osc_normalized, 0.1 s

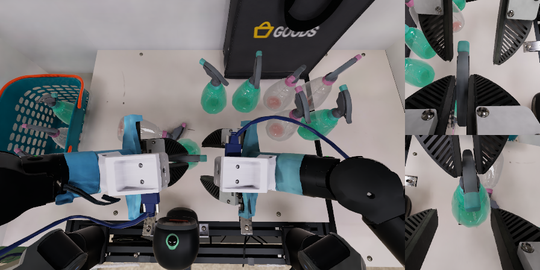R 193 -34 198, 18 73 -67, 97 -3 22, 59. L 194 21 226, 22 -69 -69, -97 -5 -25, 12. Camera 140 -26 583, 28 1 -96, 1 -100 -1

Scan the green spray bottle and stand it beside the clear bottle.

[0.009, 0.034, -0.017, -0.003, 0.003, 0.015, -0.27, 0.000, 0.000, 0.000, 0.000, 0.000, 0.000, 1.00]
